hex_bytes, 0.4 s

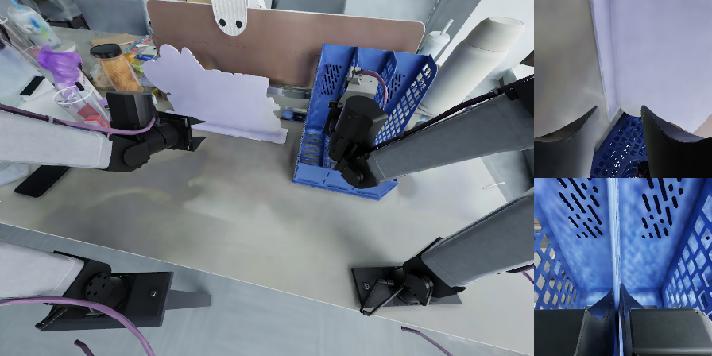R 207 320 446, 23 1 97, 97 0 -23, 2. L -194 365 422, 18 48 86, 10 -88 47, 44. Camera 459, 1 82 57, 100 -2 0

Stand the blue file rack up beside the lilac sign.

8018098037E680C804FFF8008008008008008007AC
